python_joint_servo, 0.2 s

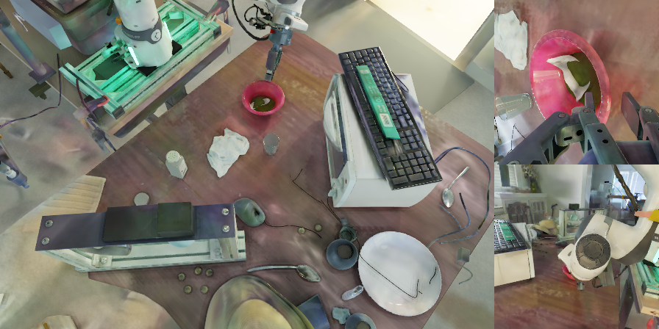R joints 69 36 -20 -132 -35 135 63, 343 212 59, 20 -65 -73, -25 69 -68, 33. Camera 812 -442 965, -30 34 -89, 76 65 -1
arm.servo_j([1.212, 0.621, -0.345, -2.300, -0.613, 2.356, 1.094])
arm.gripper.move(0.033)

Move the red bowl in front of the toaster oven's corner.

arm.servo_j([1.210, 0.661, -0.370, -2.309, -0.658, 2.428, 1.126])
arm.gripper.move(0.034)
